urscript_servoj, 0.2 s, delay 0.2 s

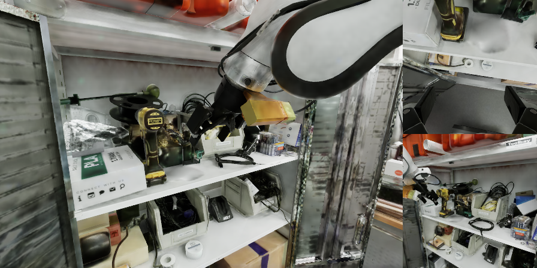R joints 27 -14 -4 -133 -12 152 18, 559 225 155, 54 16 -83, 22 -97 -5, 89. Camera 162 448 275, 86 -45 -22, -46 -89 1
servoj([0.4672, -0.2510, -0.0677, -2.3168, -0.2077, 2.6580, 0.3218])
rq_move(0)

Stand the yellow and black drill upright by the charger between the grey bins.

servoj([0.4129, -0.1256, 0.0282, -2.1642, -0.4523, 2.7022, 0.6140])
